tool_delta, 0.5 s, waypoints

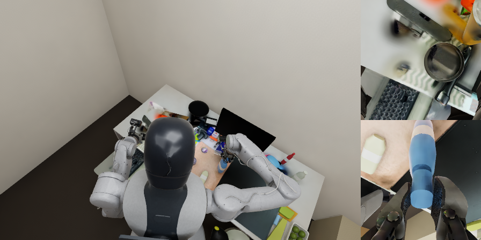R 332 1137 478, -1 100 1, 100 1 4, 24. L -232 1101 653, 19 58 79, 97 2 -25, 121. Camera 1332, 2 82 57, 100 -3 0

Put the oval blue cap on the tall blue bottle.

R498499512500500500476
